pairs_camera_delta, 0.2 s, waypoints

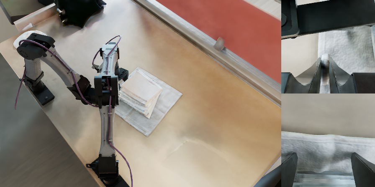R -99 -40 1318, 5 58 81, 50 -72 48, 62. L -160 -2 1285, 54 -29 79, 79 51 -35, 9. Camera 1087, 0 -56 -83

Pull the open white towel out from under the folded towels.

R: position x=+2 y=-4 z=-5 rotation rx=+0.0 ry=+0.5 rz=+0.3 grip=-1 | L: position x=-8 y=-3 z=+3 rotation rx=+0.4 ry=-0.5 rz=+0.9 grip=-9
